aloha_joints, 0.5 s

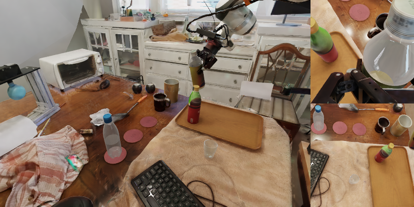R joints -48 26 15 -97 37 121 70, 633 -271 224, 39 50 -78, 82 -58 3, 64. Camera 378 525 532, 45 -72 -53, -85 -52 -2
[-0.830, 0.462, 0.264, -1.692, 0.651, 2.106, 1.222, 0.75]

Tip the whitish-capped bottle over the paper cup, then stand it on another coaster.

[-0.562, 0.581, 0.081, -1.442, 0.198, 2.218, 1.615, 0.28]
